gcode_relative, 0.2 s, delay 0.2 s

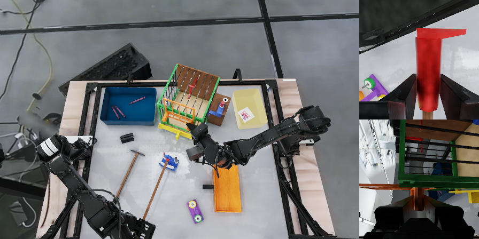R 45 -32 220, 77 62 -16, -7 -16 -98, 17. L -305 155 102, -13 -36 -92, 33 86 -38, 21. Camera -277 -1 1026, 40 1 -92, -1 -100 -1

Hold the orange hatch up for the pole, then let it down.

T1 G91 G1 X0.0 Y0.1 Z10.7 A0.0 B0.0 C0.0 S0.0
T2 G91 G1 X0.0 Y0.0 Z0.0 A0.0 B0.0 C0.0 S0.0
